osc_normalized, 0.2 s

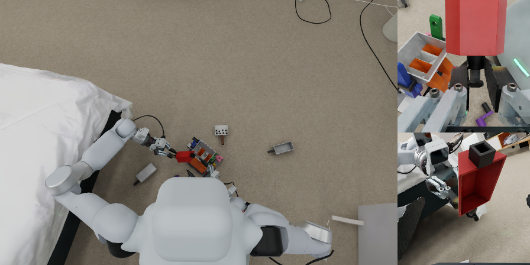R 300 18 334, 70 71 8, 66 -60 -45, 100. L 349 102 293, -31 -81 -49, -95 30 11, 18. Camera 43 -14 1495, 34 0 -94, 1 -100 0

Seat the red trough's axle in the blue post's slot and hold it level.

[-0.022, -0.005, 0.015, -0.006, -0.015, 0.007, -1.00, 0.017, -0.007, -0.027, -0.007, 0.009, -0.005, 0.94]
